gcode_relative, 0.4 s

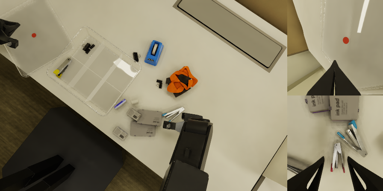R 505 -375 30, -6 13 -99, 88 47 1, 60. L 431 412 53, 70 1 -71, -71 0 -70, 0. Camera 432 -232 832, 10 7 -99, 60 -80 0

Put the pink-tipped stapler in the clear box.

T1 G91 G1 X-0.9 Y1.1 Z-10.2 A0.0 B0.0 C0.0 S61.3
